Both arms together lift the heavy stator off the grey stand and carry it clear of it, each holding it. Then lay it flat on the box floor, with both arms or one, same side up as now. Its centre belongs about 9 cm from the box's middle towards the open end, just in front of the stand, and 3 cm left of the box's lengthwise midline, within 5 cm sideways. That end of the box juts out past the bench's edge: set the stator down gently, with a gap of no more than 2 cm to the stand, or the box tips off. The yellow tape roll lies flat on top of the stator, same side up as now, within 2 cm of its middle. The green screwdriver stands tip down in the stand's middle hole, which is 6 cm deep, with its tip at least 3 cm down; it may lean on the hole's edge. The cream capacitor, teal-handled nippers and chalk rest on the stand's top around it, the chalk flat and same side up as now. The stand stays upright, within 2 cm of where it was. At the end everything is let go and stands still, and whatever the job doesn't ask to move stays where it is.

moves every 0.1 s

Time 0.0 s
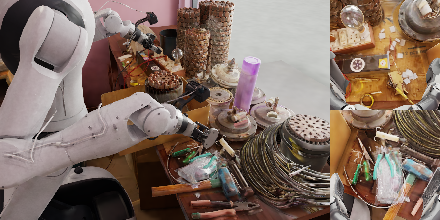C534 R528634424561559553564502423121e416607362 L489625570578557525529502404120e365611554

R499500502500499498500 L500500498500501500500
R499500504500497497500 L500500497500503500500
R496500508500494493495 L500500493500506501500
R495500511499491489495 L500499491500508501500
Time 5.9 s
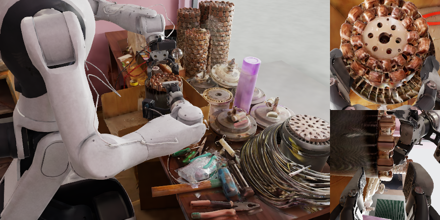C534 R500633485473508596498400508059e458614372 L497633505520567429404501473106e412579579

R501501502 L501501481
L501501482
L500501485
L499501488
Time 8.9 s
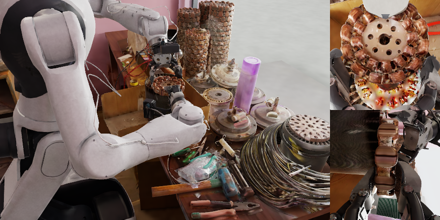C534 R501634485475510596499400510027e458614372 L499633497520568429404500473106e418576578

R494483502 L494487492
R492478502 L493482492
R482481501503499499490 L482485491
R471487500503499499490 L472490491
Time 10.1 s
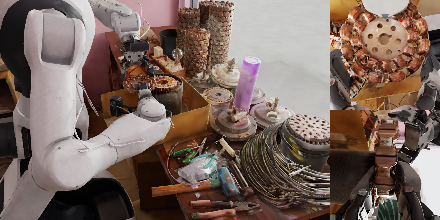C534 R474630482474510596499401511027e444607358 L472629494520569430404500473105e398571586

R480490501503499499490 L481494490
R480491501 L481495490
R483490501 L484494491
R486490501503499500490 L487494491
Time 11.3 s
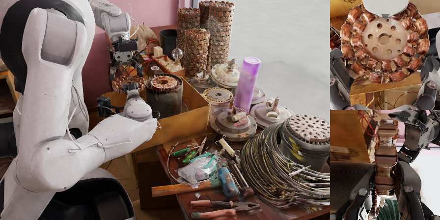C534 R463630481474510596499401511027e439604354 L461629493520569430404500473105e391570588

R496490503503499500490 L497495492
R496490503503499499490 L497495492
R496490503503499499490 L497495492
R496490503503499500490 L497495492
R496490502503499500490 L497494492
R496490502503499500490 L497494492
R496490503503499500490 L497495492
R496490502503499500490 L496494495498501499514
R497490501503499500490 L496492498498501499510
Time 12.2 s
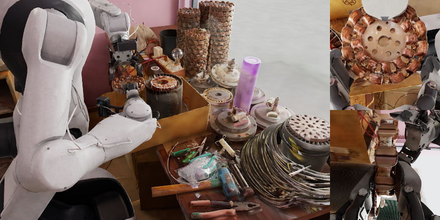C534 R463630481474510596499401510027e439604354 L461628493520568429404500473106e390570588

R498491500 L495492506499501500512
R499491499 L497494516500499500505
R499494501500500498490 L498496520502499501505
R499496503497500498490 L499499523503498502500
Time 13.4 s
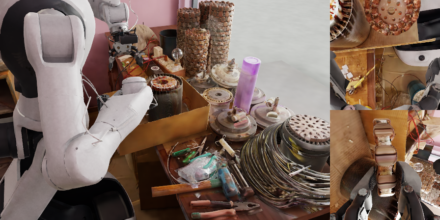C534 R461646487479558579487418556027e452607360 L458629517519578441405498467119e378561590

R496516515490499495490e527507518 L502507525505497502496
R497520512490498496490 L502507524505497502500
R498517512493498497490 L501509524505497502493
R498513512495499498490 L500509523505498502495
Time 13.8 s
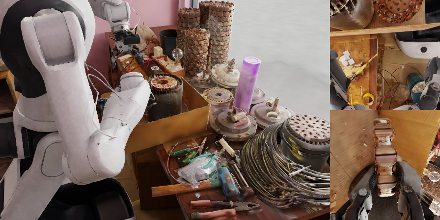C534 R461657489481571568483429569027e460610367 L458632527518583447407498464114e376559590

R497509508e518498509 L500511523505498502492
R498505506e520492503 L501512522504498501494
R500503504 L500513522504497502491
R501503504 L499513521504497502494
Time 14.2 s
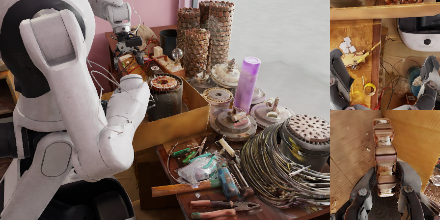C534 R460660491481571567482430569027e464609369 L458636535518586453408498461104e375559590

R501502502501500499514 L500513521504498502491
Re514492501 L500514521504498502494
R501502500500500499508e518490501 L500514522504498502491
R501505499499499499500 L499513520504498503494
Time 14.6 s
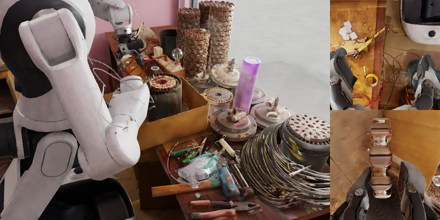C534 R460662491482572567482431570038e468607369 L458641544517589459409498458094e375559590

R501506499499499499509 L500513520504498503491
R500505499499499499510 L500513520504498502494
R499506500498500500521e511495504 L500514521505498502491
R499508500497500500515e513495505 L500514520504498502494
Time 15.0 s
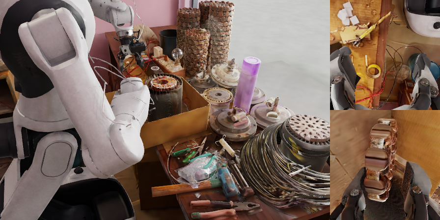C534 R461665490482574564481433572056e470606370 L458646553516592465410499456084e376560590

R500509500497499499522 L500514519504498502491
R500508502497499499514 L499514520504497502494
R498507504498499499520 L499514519504498502492
R498507505498500499513 L500514520503498502495
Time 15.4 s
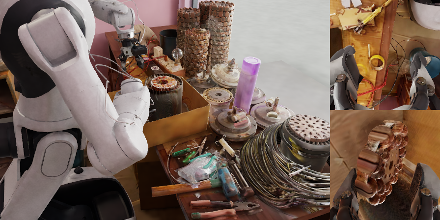C534 R461670489483578560480438576082e472606373 L458652561515595471412499453075e377561590

R498506504497500499523e511498509 L499514519503498502494
R498504504498499499516e514496510 L499515520503498502500
R500501502498499499520 L498516518502499502500
R501500500498500499512 L498516518502499501500
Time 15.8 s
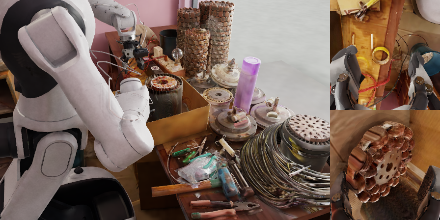C534 R461672490484581556479441578108e475606376 L458657569514596475413500451071e378563590

R501500498498500499510 L498515517502499501500
R501500497 L497514515
R500500497e508494501 L498511511501499501500
R500500497499500500500e509493500 L498509509
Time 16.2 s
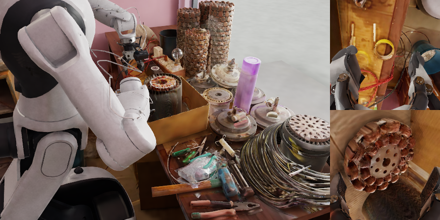C534 R461672489485582555479443579115e477605376 L457662574513596477413500450071e379564589

R501500496 L499508507
R501500497 L498507507501500501500
R500500497 L498506505e506497501
R500499498499499500500 L499505504e506496501
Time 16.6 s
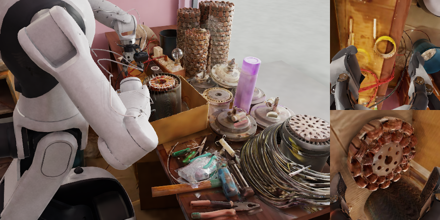C534 R461673488485583554479444580115e478604375 L457664577512597478413500450071e380564590

L501503504
R500499497 L501502504501499500495
R500498495 L500503503501499500495
R500498494e506491496 L500504504
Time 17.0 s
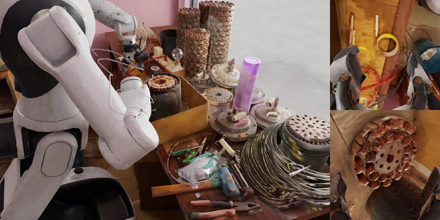C534 R462672486485583554478444580115e478603375 L457665578513597479414500450067e381563590

R500499497e506493498 L500503502
hold
hold
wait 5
R500496499 L499506499
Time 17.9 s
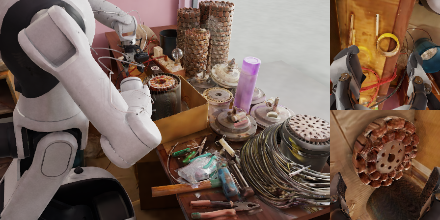C534 R462672486485583554478444580115e480601375 L457665579512597479414500450066e381564590

R500493499 L498512498
R502486497500501499495 L497518496
R503480496500501499495 L498520496
R504475496500501500490 L498518497
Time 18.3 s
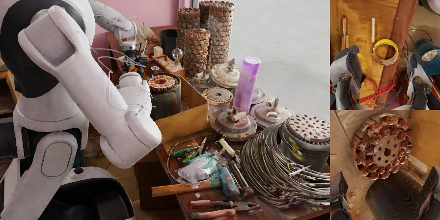C534 R462667485485583554478444580111e480600373 L456671577513597479414500449066e383566589

R505474495500502501492e507486493 L499515499
R508477494500506503488e505486491 L500512500
R511482491498509503492 L500511501
R512484490498511504488 L500506501500500501460
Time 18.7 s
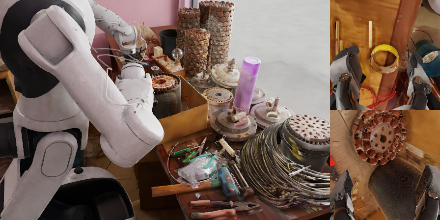C534 R465658482487583554489445583096e481595369 L456677577512597479414500449060e385568589

R511484491498512505492 L499503501500500501460e505497501
R511485490498512506488e500490491 L500501500500500500460e504495501
R511484491498512506492e503487492 L501500501500500500460
R514485490497511504488 L501493500500500500460
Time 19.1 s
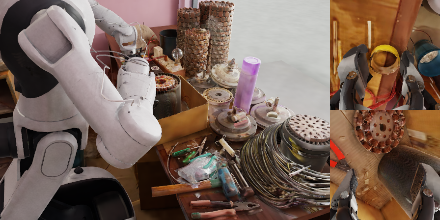C534 R469651478489584553509448585082e480592365 L456677577511597479414499449044e386567589

R513485491498511504492 L500487500500500500460
R509489494499508503491 L501479500
R505494496499505502495e506488497 L503477501
R503496497499503501500e509486499 L504479501
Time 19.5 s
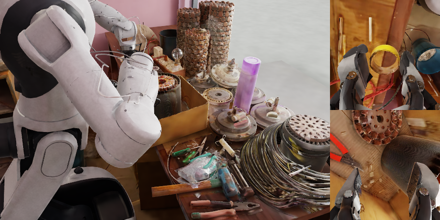C534 R473648475490585552520450584072e480589363 L455671577511597479414498449044e384565590

R504497497499502500500 L503483500
R502497499 L502486500
R501498499500501501500 L502489500
R501498499e507489500 L502491500
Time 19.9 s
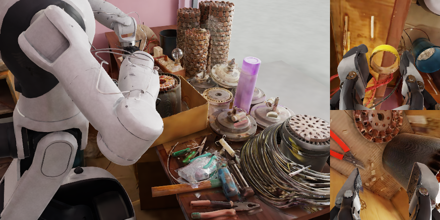C534 R473647475490585552522451584072e482586363 L456666577511597479414499449044e382563590

R502498499500502500500e509487501 L502492500
R502498498 L502492500
R501498500 L502491500e500491501
R501499500500501501500 L502491500e500491501
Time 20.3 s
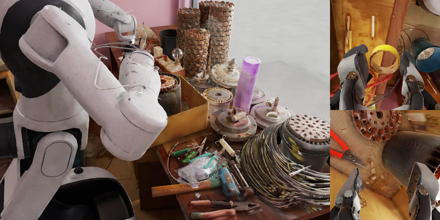C534 R474646475492585552523451584072e484583363 L456664577511597479414499449044e382561590

Re506492501 L502493501
Re506492501 L501496500
R502500499
hold
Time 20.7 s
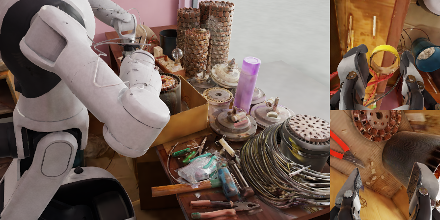C534 R474646475491585552524451584072e485581363 L456663577511597479414499449044e382560590

hold
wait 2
R503499499499502500500 L501496497
R505498498500504501500 L501493493
R512495497501509503500 L502487485500499499490
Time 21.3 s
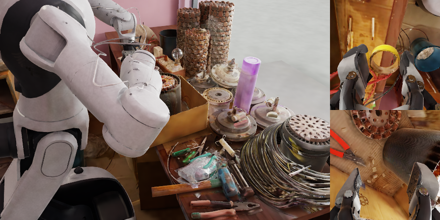C534 R475645474492585552529452583072e485581362 L456661575511597479414499449044e381559590

R516493496500513504500 L502482480
R521492495500516504500 L503479477500499499490
R522491495501517505500e499489494 L504478478501498499490
R523492494500518505500e499489494 L503478477
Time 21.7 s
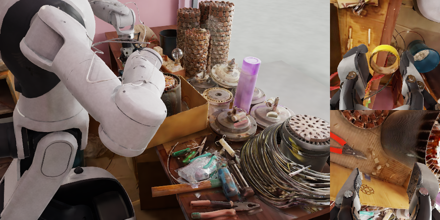C534 R483642472498584553551455573072e484578360 L456653566512597480416499446044e379557590

R524492494500518504500 L503478477500499498490
R523492493500518504500 L502480476
R524492492500518505500 L501482475500498499490
R523495490501518505492 L500485473500498499490
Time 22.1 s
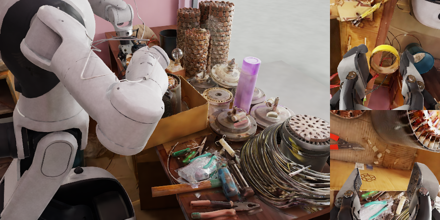C534 R492640470506585553572460557071e483575358 L456646557513597480417500444044e378556590

R523497488501518504492 L500486473500498499490
R521500485500517505489 L498489471500498499490
R521501485500517505493 L498491470501498499490
R522502485500518505490 L496494468500498499490
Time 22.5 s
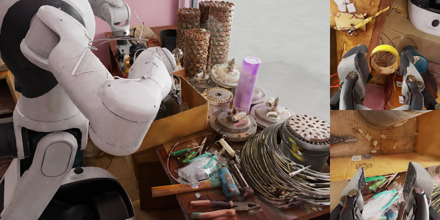C534 R500639465512585551585464539059e480572355 L455643547515597482420501440044e379555590

R521502485500518505494 L496495468500498499490
R520501484500518505491 L494496469500497499490
R520501484500518505493 L494497468500498499490
R521501485500518505490 L493498468500498500490
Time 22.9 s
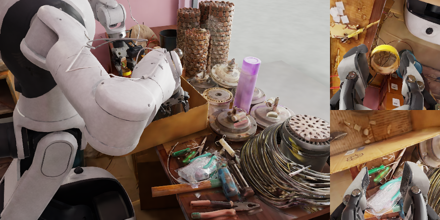C534 R510640458519586547596473511047e479570353 L454641534517597484423503436044e384557590

R521501485500518506493 L493498468500498500490
R520502485500518505491 L494498468499498500490
R521502485500518505494 L496498468499498500490
R517505485501517505494 L499499468e525516495
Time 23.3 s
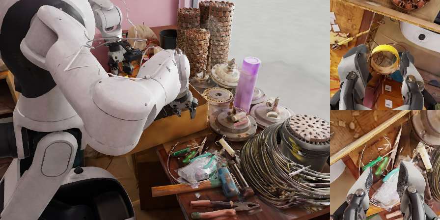C534 R517641453523588542597480489037e478570353 L452640524518597484426503433044e390559590

R515508485501518505500 L501499467500500500490e528518493
R509515485500518505500e497506499 L504500467
R505518485500517505500e497508500 L506501467
R501521486500517506500 L509502469
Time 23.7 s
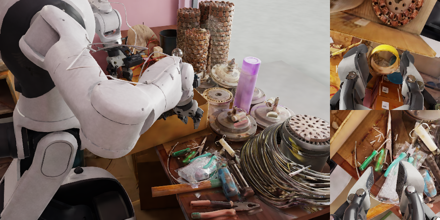C534 R522647446528590534591487460035e477571352 L454640509518597484426503433044e404566586

R502521486500518506500 L511502471
R503521487501517506500 L511506472
R502522487501517506500 L511510473
R502522486500517506500 L509517478
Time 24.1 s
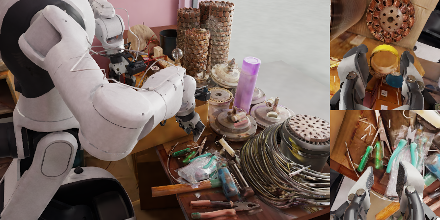C534 R524654440528592528580494440035e477573352 L457642500518597484426503433044e415571581

R501519488500515505500 L507520483e521507486
R501513492500510503500 L504516489e515502490
R500510495501508503500 L504512492
R500509496501507503500 L505511493
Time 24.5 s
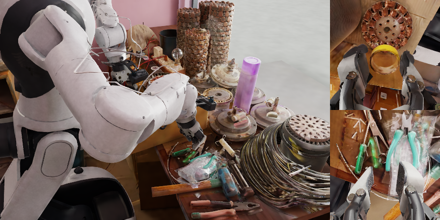C534 R525660436527593523568499427035e477575353 L460649494518597484426503433044e422573576

R501508495500506502500 L504511493
R501506497500505501500 L503510494
R501505498501504501500 L503508495
R500503500 L502506497
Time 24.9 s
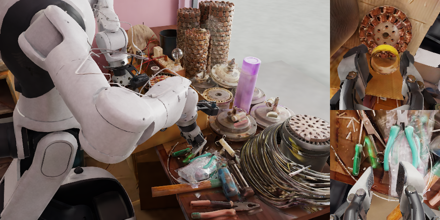C534 R525662434527594522563500422035e477575353 L461652492518597484426503433044e424575574

R501503499500502501500 L502505497
R501503499500503501500 L502505497
R501503499500503501500 L503506496
R500503500500502500500 L502506496
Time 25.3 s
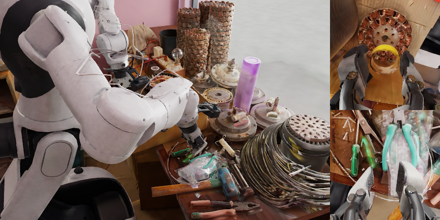C534 R525663433526594521560500420035e477576353 L461654491518597484426503433044e424576573

L502504498
L501502499
hold
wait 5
R502505501 L501505500
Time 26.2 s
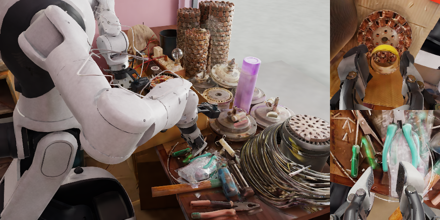C534 R526664433527594520560500420035e477577354 L462655490518597484426503433044e425577573

R504511503 L501510501
R504518503 L500520501
R502521504 L500527501
R501519502 L498527502
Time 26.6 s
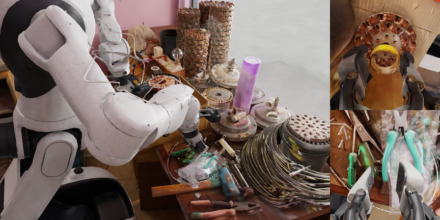C534 R527670435527594521559500420035e478580356 L462663491519597484426503433044e424580571

R499516500 L499523502
R499513499 L499516501
R499512499 L499512500
R499507500500500501465 L499509500
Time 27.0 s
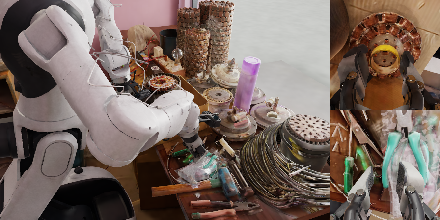C534 R528675435528594520559500419028e479582357 L462669491518597484426503433044e424583570

R499504499500500501465 L500508500
R497503500500499501478 L500505500500499500518
R497503500 L500502500500499500518
R497496500 L499501500500500500516
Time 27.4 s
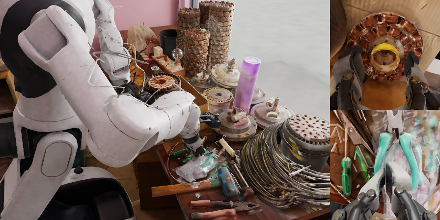C534 R528675435527594521560500420000e479582357 L462671491518597484427503432059e424584570

R497489500
R499475500 L500496500
R502465499 L500491500
R503472500 L500491500
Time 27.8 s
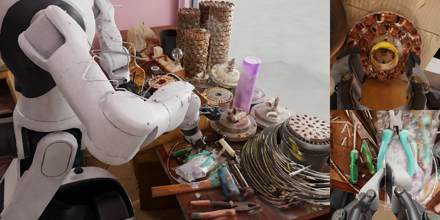C534 R527666435526594521560501420000e478579355 L462669491518597484426503432061e424583570

R502481500 L501480501
R500484499 L500468502
R501488500 L502475501e496494506
R502495500 L501475501e495495506
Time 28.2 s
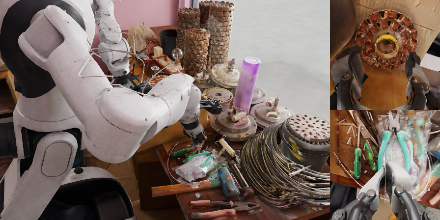C534 R527661435527594521560501420000e478576354 L461660492518597485426503432061e423580572

L498471502
L501468500
L502473501
L501478501
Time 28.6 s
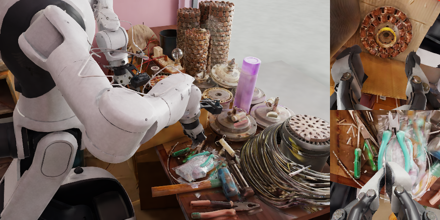C534 R527661435527594521560501420000e478576354 L461650492518597484426503432061e423576574

L501482501
L501486501
L501488501e504486503
L500490501e505484503
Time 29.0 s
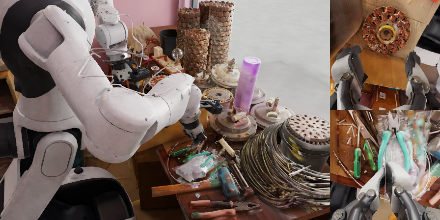C534 R527661435527594521560501420000e478576354 L461645492518597484427503432061e424573575

L501494502
L500495501
L499494500
L499492500
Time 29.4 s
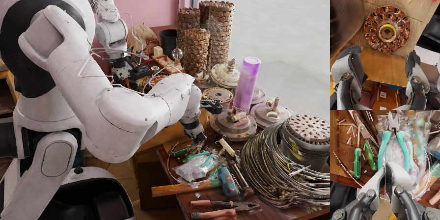C534 R527661435526594521560501420000e478576354 L461643493518597484426503432061e425570576

L500492501e503488502
L501494501e503488501
L501497502
hold
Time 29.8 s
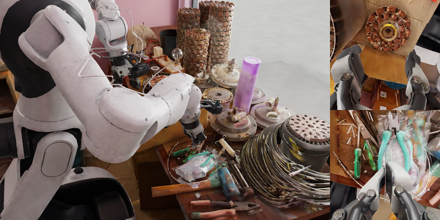C534 R527661435526594521560501420000e478576354 L461642493519597484427503432061e425567576

hold
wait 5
R503502501500499499514
R506505502499498499509
R513510505498496498526
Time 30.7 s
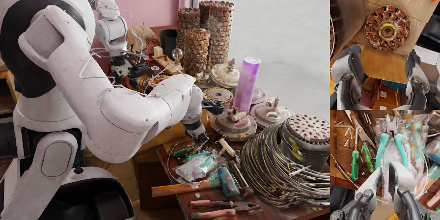C534 R529662435527594520562499421012e479577355 L461641493518597484426503432061e425567576

R515512507498495498520
R511510505498496499513
R509508504498497499523
R509507504498497499521
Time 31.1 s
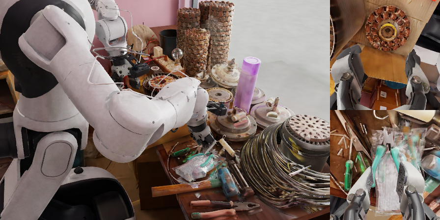C534 R534666437528594519566495425041e481581359 L461641493518597484426503432061e425567576

R508507504499497499514
R507506504499497499500
R505505503
R503504503
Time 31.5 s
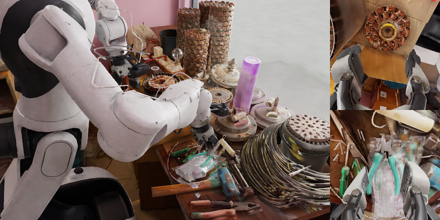C534 R537667438529594519568494427049e482582361 L461641493518597484426503432061e425567576

R503504503499498499508
R504504503499498499508
R504504503500498499506
R503503502
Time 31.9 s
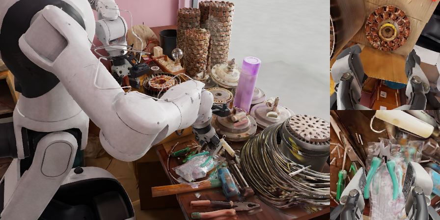C534 R539669439529594518569492428057e483583362 L461641493518597484426503432061e425567576

R501502502
R500501502
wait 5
R500503500
R500505500
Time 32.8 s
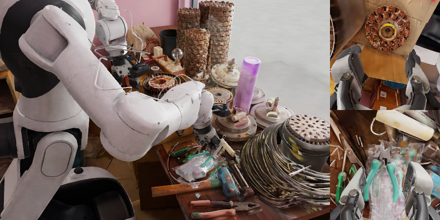C534 R539669439530594519570492429057e483584362 L461641493518597484426503432061e425567576

R499506500
R498506500
R498507500
R499507499
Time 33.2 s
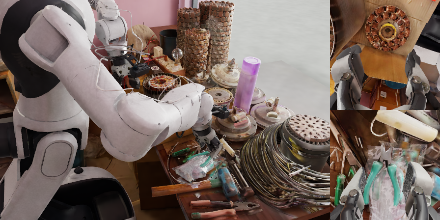C534 R539671439530593519570492429057e483584363 L461641493518597484426503432061e425567576

R499505499
R499505499
R499507500
R498508500
